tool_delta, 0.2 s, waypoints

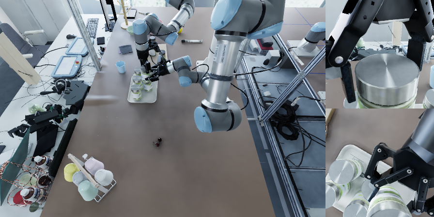R -130 779 870, 0 100 1, 47 0 -88, 80. L -127 838 869, -91 42 3, 3 0 100, 66. Camera 1018, -1 82 57, 100 1 0

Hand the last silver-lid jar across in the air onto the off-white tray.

R508498469500500486499 L500500500500500500460
